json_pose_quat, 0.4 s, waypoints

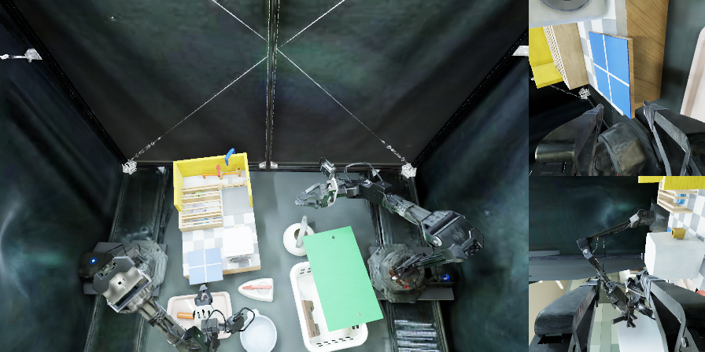R 177 -98 280, -17 99 0, 1 0 -100, 39. L -91 202 131, 85 13 -52, -52 -4 -86, 40. Camera -218 11 1244, 44 0 -90, 2 -100 0
{"right": {"position": [0.177, -0.098, 0.280], "rotation": [0.705, -0.704, -0.063, 0.058], "gripper": 0.039}, "left": {"position": [-0.091, 0.202, 0.131], "rotation": [0.379, -0.649, 0.580, -0.314], "gripper": 0.040}}

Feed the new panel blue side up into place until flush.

{"right": {"position": [0.177, -0.098, 0.279]}, "left": {"position": [-0.078, 0.203, 0.114], "rotation": [0.376, -0.660, 0.563, -0.325]}}
